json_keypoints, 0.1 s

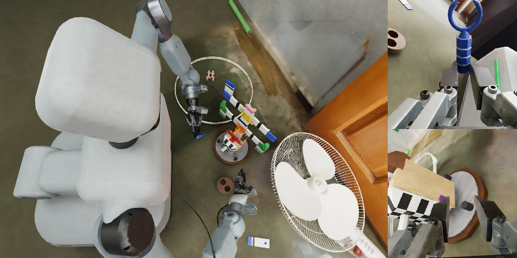R 421 29 142, 32 84 -44, 45 -54 -71, 29. L 182 184 275, 8 -96 -28, -71 -26 66, 13. Camera 159 -190 1290, 1 38 -93, 100 -3 0
{"right": {"points": [383.1, -72.1, 195.2, 410.3, 42.0, 159.8, 432.5, 15.1, 124.7]}, "left": {"points": [172.4, 298.7, 309.2, 170.7, 179.7, 286.4, 194.2, 188.2, 264.5]}}

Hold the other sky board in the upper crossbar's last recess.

{"right": {"points": [415.2, -114.6, 181.9, 455.0, -14.2, 124.0, 470.3, -50.5, 93.1]}, "left": {"points": [172.3, 298.7, 309.2, 175.4, 181.4, 282.1, 189.6, 186.6, 268.9]}}
